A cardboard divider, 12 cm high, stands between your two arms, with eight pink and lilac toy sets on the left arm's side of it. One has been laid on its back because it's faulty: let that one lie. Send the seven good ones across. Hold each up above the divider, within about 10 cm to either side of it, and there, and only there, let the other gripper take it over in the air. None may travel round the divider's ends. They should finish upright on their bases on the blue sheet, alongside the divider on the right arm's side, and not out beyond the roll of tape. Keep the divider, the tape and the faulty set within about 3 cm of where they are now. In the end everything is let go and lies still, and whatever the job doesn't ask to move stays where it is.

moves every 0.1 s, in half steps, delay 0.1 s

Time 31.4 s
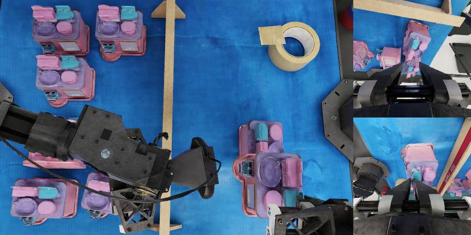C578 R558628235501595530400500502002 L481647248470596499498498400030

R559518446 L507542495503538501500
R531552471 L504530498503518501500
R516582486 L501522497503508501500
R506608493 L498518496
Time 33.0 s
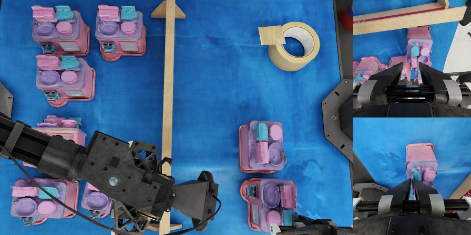C578 R564664231500596529400500501002 L482651247471596504486500401030

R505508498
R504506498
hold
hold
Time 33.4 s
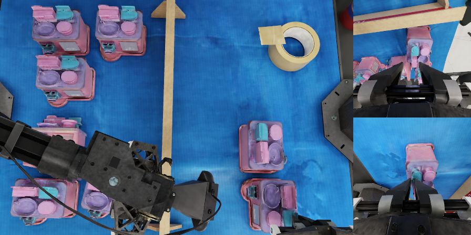C578 R564665231500595530400500500002 L482651247471596504486500401030

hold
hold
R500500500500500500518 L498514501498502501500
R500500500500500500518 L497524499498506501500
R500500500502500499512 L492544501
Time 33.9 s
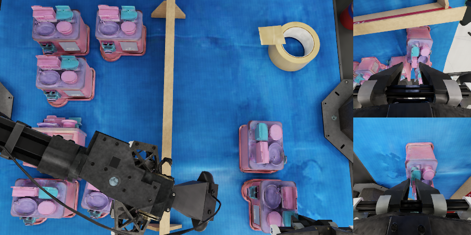C578 R564665231500595530400500500018 L482653247471596504484499401030

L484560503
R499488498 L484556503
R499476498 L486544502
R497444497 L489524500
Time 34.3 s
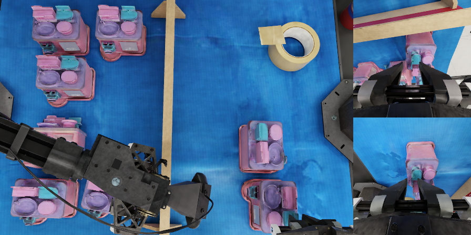C578 R565663231502595532400502501018 L480663248470595504483499401030

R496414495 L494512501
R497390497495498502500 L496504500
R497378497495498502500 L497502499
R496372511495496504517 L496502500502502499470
